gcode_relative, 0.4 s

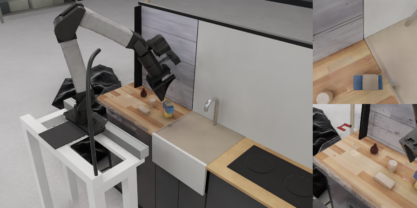R 272 -137 100, 46 -23 -86, -45 -89 0, 58. Camera -515 -940 714, 60 62 -50, 72 -69 0

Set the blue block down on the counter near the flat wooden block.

G91 G1 X10.9 Y-9.4 Z-10.3 A-0.4 B-1.0 C1.0 S74.0
